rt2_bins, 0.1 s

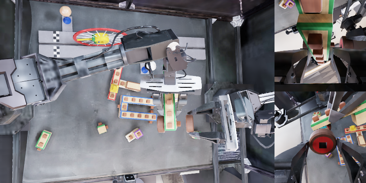R -60 -112 346, -2 88 -48, 91 -18 -37, 51. L -24 -46 340, -66 -30 -69, -5 -90 44, 32. Camera -4 197 870, 7 -27 -96, -2 -96 27

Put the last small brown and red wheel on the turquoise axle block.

0 128 129 127 128 128 128 215 128 128 128 128 128 128 255
